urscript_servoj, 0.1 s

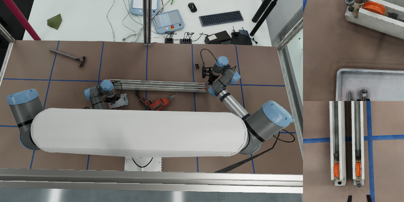R joints 62 -74 89 -78 128 -50, 573 -509 90, 0 0 -100, 100 -3 0, 23. L joints -34 -112 -99 -100 -112 -83, 416 251 23, 0 0 -100, 30 -95 0, 11. Camera -187 -30 1598, 36 -1 -93, 1 -100 2
servoj([1.0792, -1.2999, 1.5457, -1.3580, 2.2424, -0.8729]) # right
rq_move(187) # right
servoj([-0.5852, -1.9624, -1.7251, -1.7479, -1.9581, -1.4524]) # left
rq_move(224) # left

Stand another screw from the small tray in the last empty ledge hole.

rq_move(186) # right
servoj([-0.5807, -1.9641, -1.7136, -1.7602, -1.9567, -1.4543]) # left
